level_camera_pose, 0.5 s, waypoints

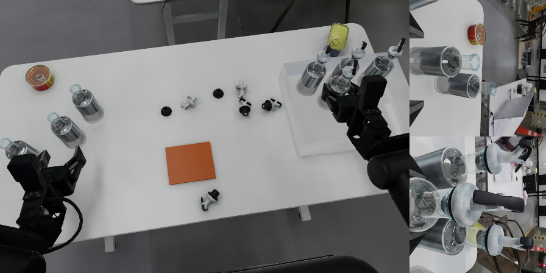R 373 798 468, -11 42 90, 99 0 12, 58. L -353 763 261, -10 44 89, 99 -4 14, 75. Camera 879, 0 93 37, 100 0 0
R593700367489542590599500512058 L412691315490544589599496514075

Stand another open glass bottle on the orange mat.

R593700367489542590599500512017 L408694320488543590599500513076
